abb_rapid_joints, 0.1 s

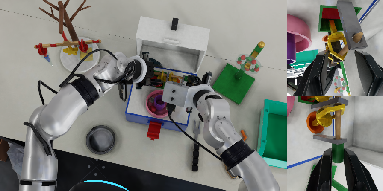R joints -77 -63 60 -5 11 33 33, 397 -116 133, 66 29 -69, 72 -3 69, 14. L joints -110 29 -103 43 106 -19 42, 400 -36 134, 30 -59 -75, 95 23 21, 35. Camera 74 -52 946, 30 6 -95, 18 -98 0
T_ROB_R: MoveAbsJ [-76.9,-62.9,60.3,-4.7,10.7,32.7,33.2], vmax, fine, tool0;
T_ROB_R: g_MoveTo 13.5;
T_ROB_L: MoveAbsJ [-109.7,28.8,-103.3,42.9,106.0,-18.6,41.6], vmax, fine, tool0;
T_ROB_L: g_MoveTo 34.9;

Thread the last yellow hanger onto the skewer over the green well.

T_ROB_R: MoveAbsJ [-76.5,-63.4,60.1,-4.4,11.1,31.7,32.9], vmax, fine, tool0;
T_ROB_R: g_MoveTo 30.5;
T_ROB_L: MoveAbsJ [-111.2,31.0,-103.2,40.2,105.7,-19.6,41.8], vmax, fine, tool0;
T_ROB_L: g_MoveTo 41.2;
